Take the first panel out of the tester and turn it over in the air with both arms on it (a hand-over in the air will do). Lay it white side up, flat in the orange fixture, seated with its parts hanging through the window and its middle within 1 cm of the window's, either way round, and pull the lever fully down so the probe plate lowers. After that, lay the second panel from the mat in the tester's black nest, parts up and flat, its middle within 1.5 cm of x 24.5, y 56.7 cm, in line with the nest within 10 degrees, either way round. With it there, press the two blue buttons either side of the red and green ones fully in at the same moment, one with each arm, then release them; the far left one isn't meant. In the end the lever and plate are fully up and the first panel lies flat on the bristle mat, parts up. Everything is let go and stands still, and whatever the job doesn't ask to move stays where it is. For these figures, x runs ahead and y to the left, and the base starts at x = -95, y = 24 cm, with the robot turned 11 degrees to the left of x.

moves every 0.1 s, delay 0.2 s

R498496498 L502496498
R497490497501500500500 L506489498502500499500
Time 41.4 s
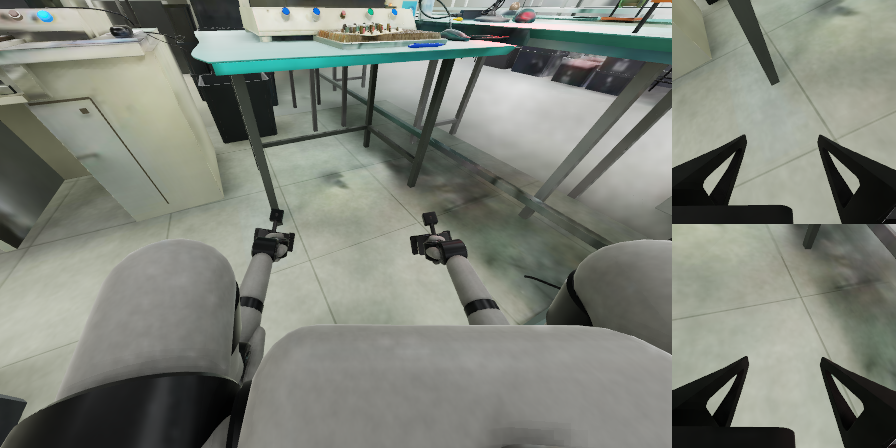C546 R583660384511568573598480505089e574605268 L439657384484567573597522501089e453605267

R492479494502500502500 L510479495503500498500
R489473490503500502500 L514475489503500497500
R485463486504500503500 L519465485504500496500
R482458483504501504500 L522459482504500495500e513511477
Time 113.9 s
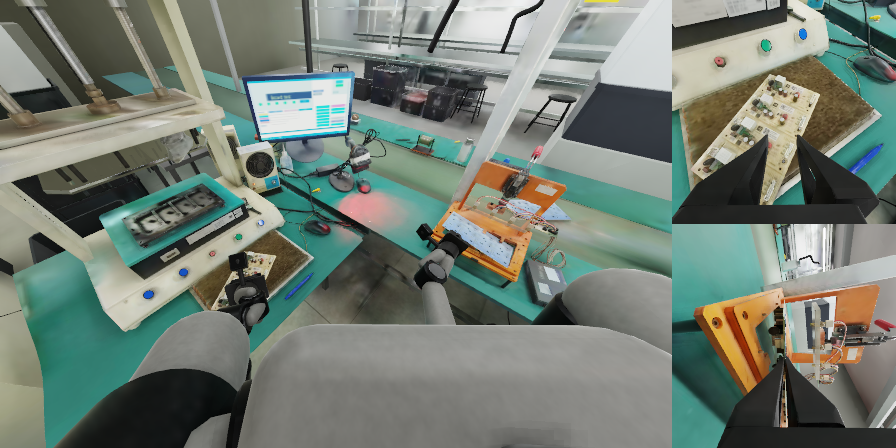C546 R603637370566516574523403500002e552611255 L432651336474563573594501533035e461608220

R497495501
R497495501
R497496501
R497496501
R498497501
R498497501
R498496501
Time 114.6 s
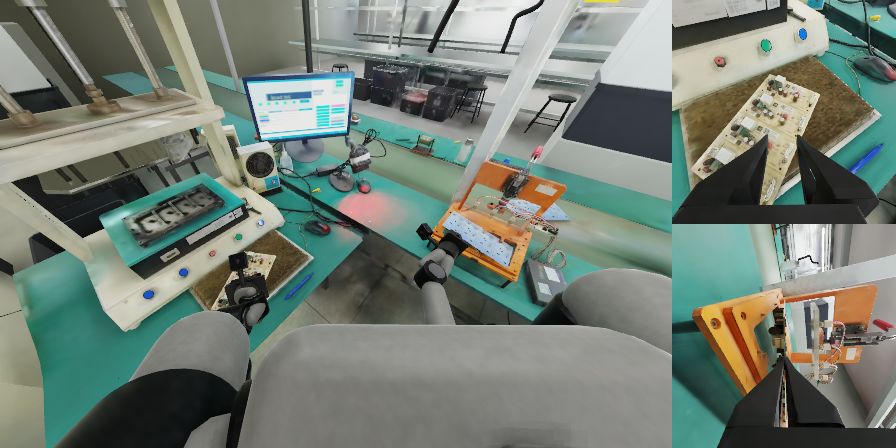C546 R603636370566515574523403499002e552611255 L432651336474563573594501533035e461608220

R498496501
R497497501
R497498501
R497497501
R498497501
R498497501
R497496501
R498494501502500500499
R497493501
R497491501503499500499
R497492500503499499499
R497492500503499499499
R498493499503499499499
R498493500503499499499e493499499
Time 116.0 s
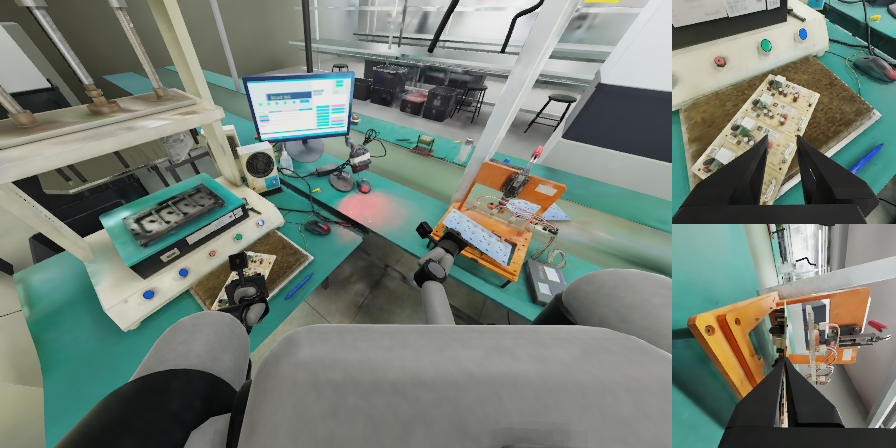C546 R602634371565513575523403497002e551611255 L432651336474563573594501533035e461608220

R499493500e493499500
R500494500
R503495499
R503495498
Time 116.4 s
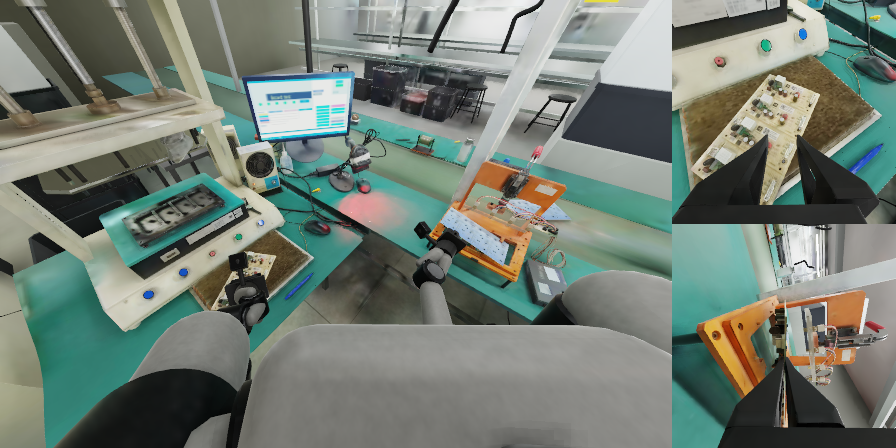C546 R600634371564512576524403495002e549611255 L432651336474563573594501533035e461608220

R503495498
R503495499
R503495499
R503495499
R503495499
R503495499
R503495499
R502495499
R501496500
R501497500
R501498500
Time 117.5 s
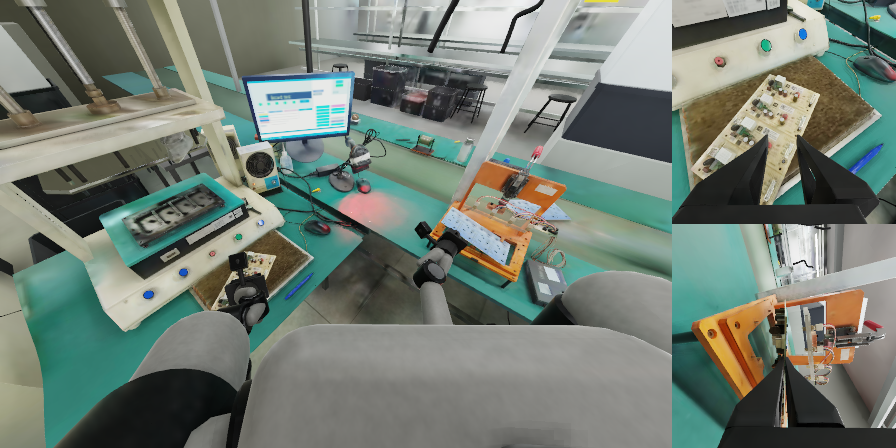C546 R601633371564511576523403495002e549611255 L432651336474563573594501533035e461608220

R501498499
hold
R500498500
R500498500
R501498500
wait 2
R500499499499500498499
R500499499498500497499
R500499499497500496499
R499501499496501496499
R498502500496501495499
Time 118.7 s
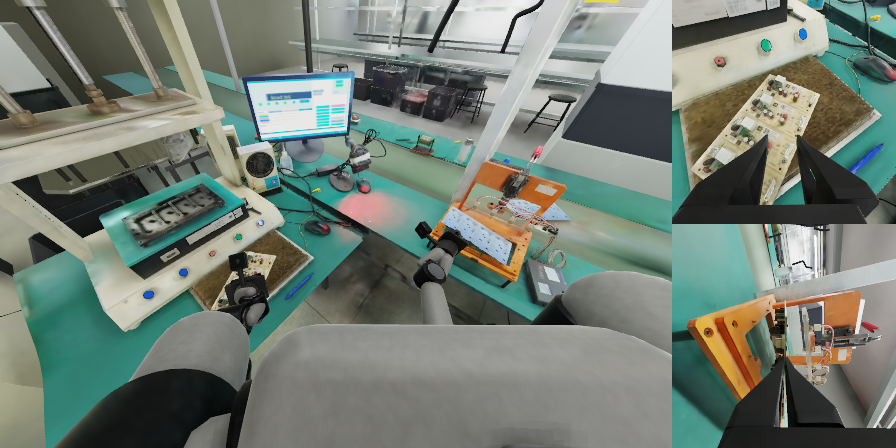C546 R601633371565510576520402496002e549611255 L432651336474563573594501533035e461608220

R498503500496500495499
R500501500496500495499
R501499501497500494499
R501501501497500494499
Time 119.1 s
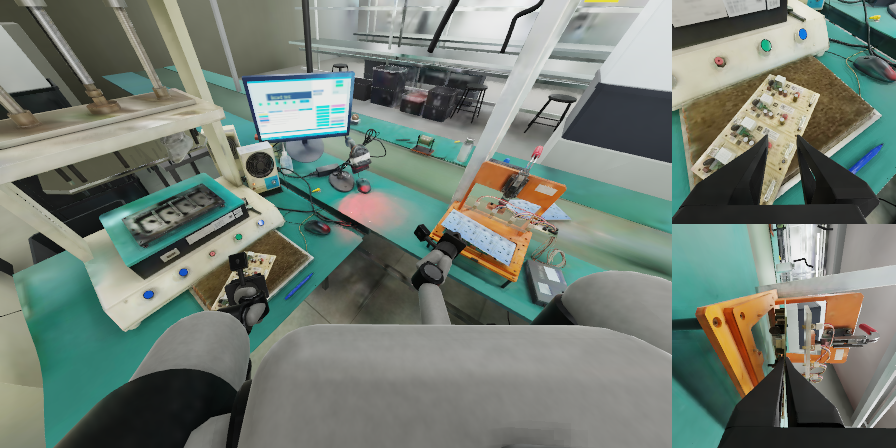C546 R601634370566510574515401500002e549611255 L432651336474563573594501533035e461608220

R502502501497501495499
R503501500499501496499
R503500501500500497499
R501500502
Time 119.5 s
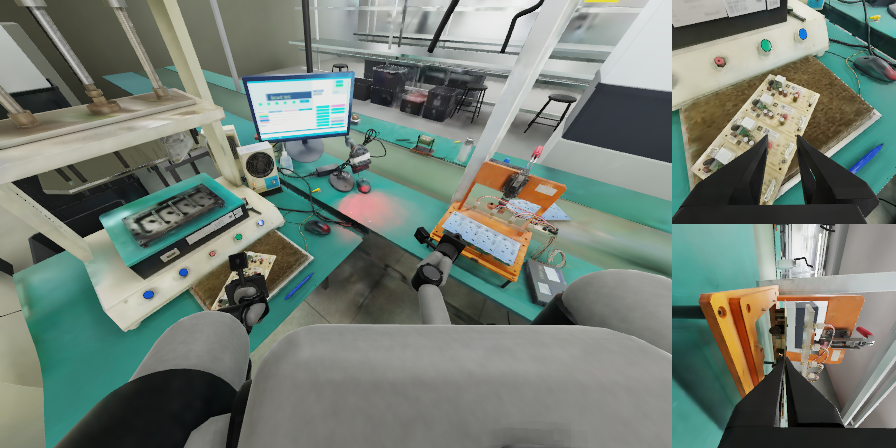C546 R602635369568508573508400504002e550611255 L432651336474563573594501533035e461608220

R502501501e496498504
R502499501e496498504
R502498500
R498499501
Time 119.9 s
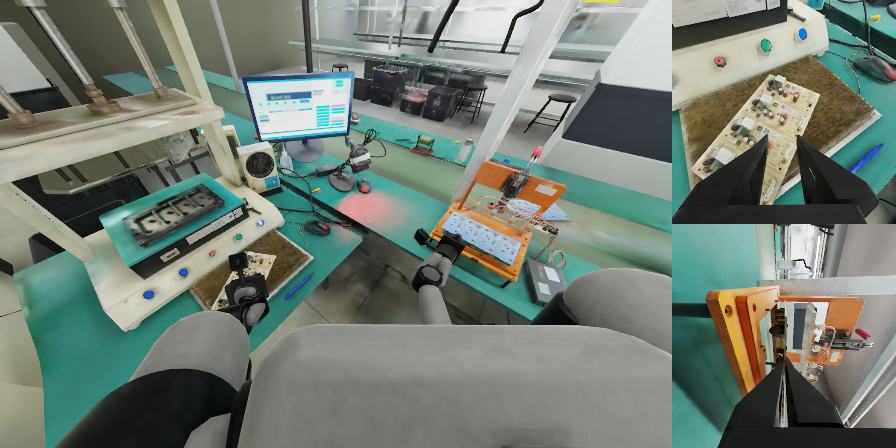C546 R603636369568507573505400504002e551611256 L432651336474563573594501533035e461608220

R498499501
R498499501
R499499501
R499499501
R498499501
R498499502
R498499502
R498498502
R498497502
R499497502
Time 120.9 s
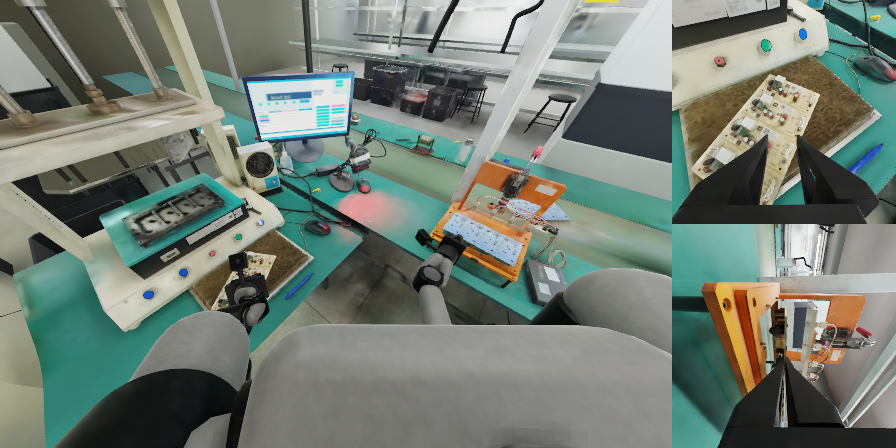C546 R603637369568507573505400505002e550611256 L432651336474563573594501533035e461608220

R499497502
R498498502
R497499503
R496500504
R496499505501499499499
R497499504
R497500504
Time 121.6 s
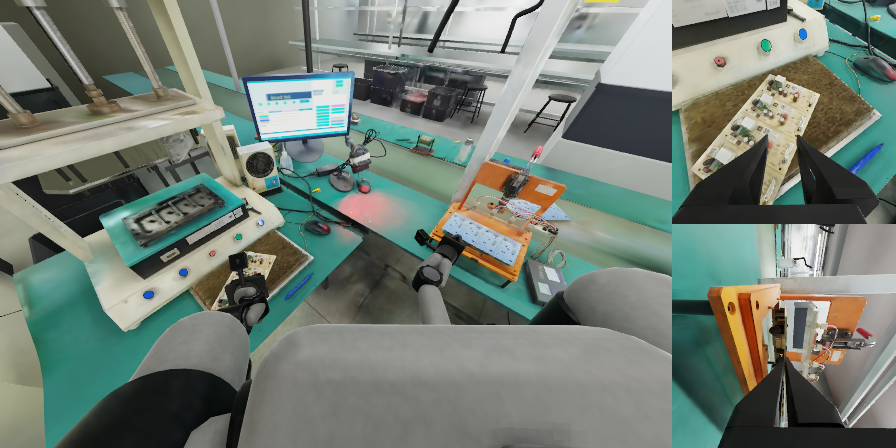C546 R603637369568507573505400505002e550611257 L432651336474563573594501533035e461608220

R498502503502499500499
R499502503
R501503501
R500501502
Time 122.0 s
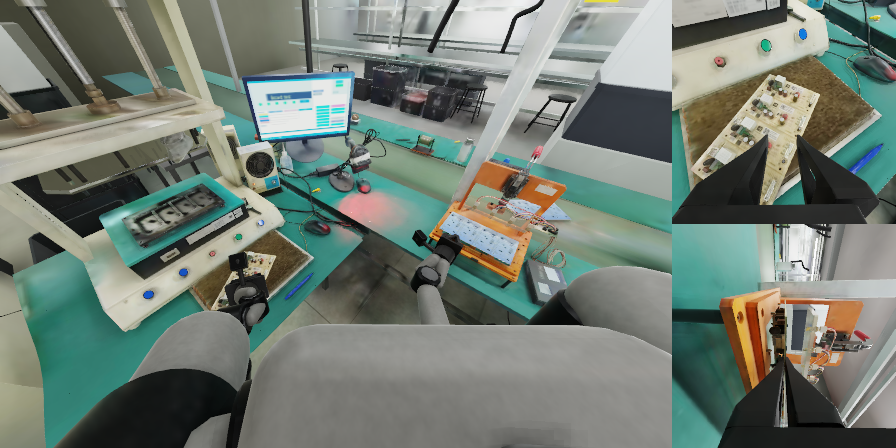C546 R602638370567505574503400503002e550610258 L432651336474563573594501533035e461608220

hold
R500499502
R500499501
R500498501
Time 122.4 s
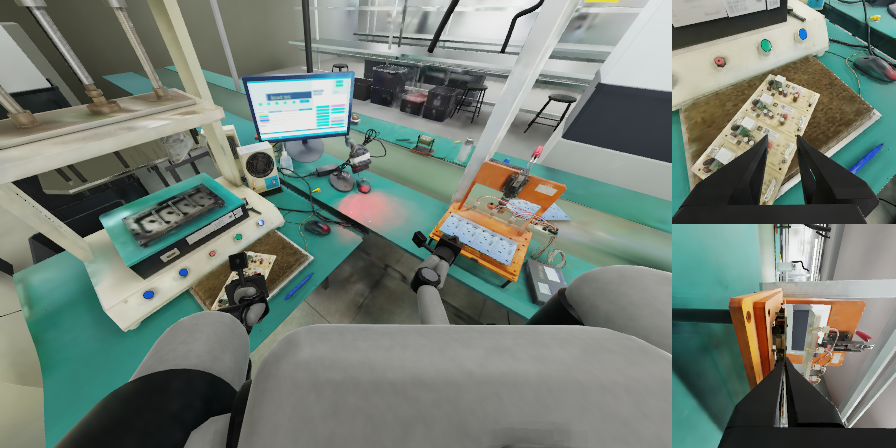C546 R602639370567504574503400503002e550610258 L432651336474563573594501533035e461608220

R501498501
hold
R500500501
R500501501501500500499
R501502501
R501503502
R501502502
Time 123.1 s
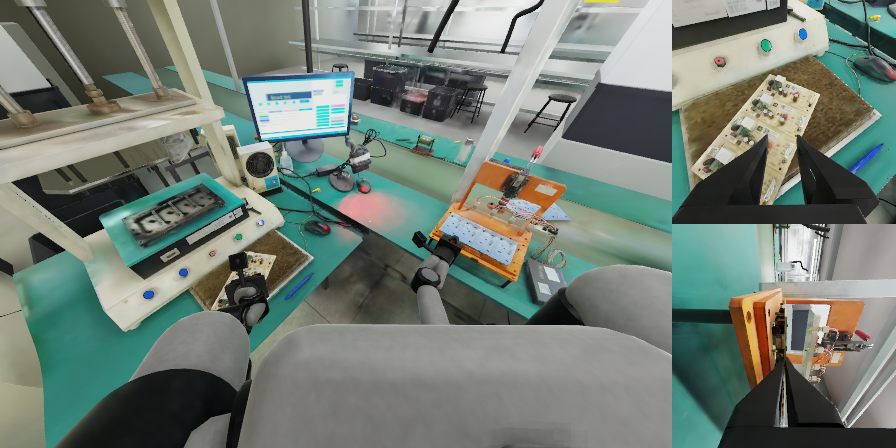C546 R602639370567503574502400502002e550610259 L432651336474563573594501533035e461608220

R501502501
R500502501
R500502501
R500502501
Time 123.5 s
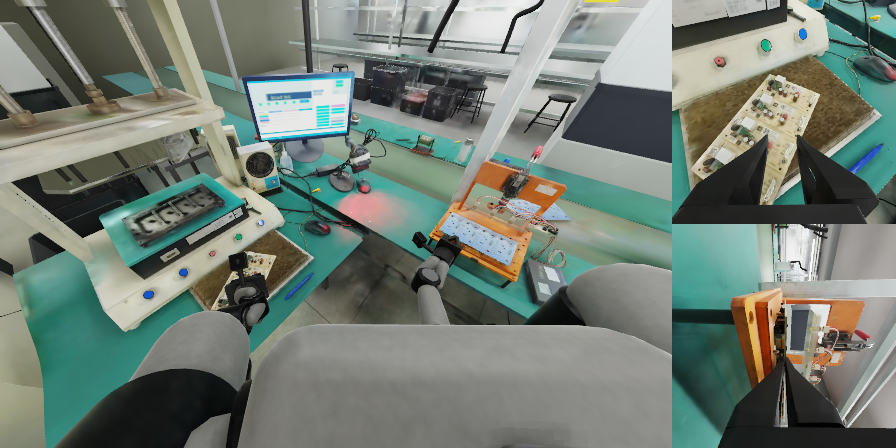C546 R602640370567502574502400502002e550610260 L432651336474563573594501533035e461608220

R500502501
hold
hold
hold
